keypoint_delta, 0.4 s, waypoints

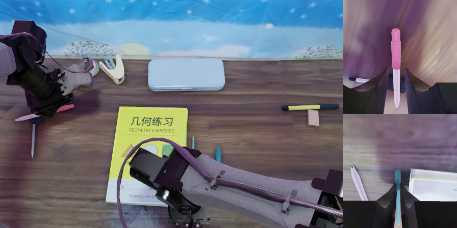R 46 709 122, 12 98 -12, -99 13 5, 5. L -311 704 340, 16 99 5, 35 -1 -94, 24. Camera 725, 0 91 42, 100 0 0

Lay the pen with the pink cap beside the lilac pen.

R500497500512499500487502501 L500498501492500523508499478
